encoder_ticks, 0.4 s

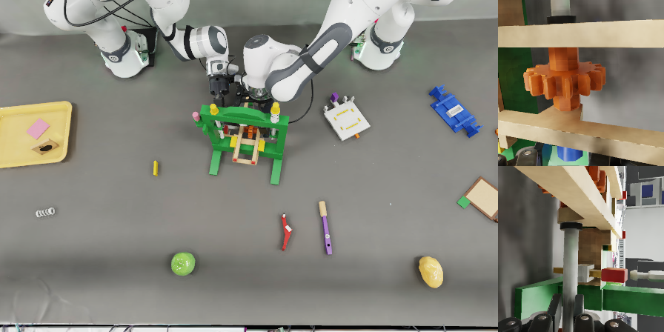R joints 51 35 25 -137 -108 97 77, 320 -105 61, 96 4 -29, 29 -4 96, 12. L joints -17 30 -40 -122 61 136 -3, 355 67 64, 33 8 -94, -93 16 -32, 32. Camera 827 39 1061, -32 -4 -95, 0 100 -4
2628,2441,2334,490,824,3153,2929,12,1851,2392,1588,657,2738,3592,2011,32

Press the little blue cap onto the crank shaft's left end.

2629,2448,2333,509,810,3161,2920,0,1878,2372,1583,626,2731,3625,2025,0
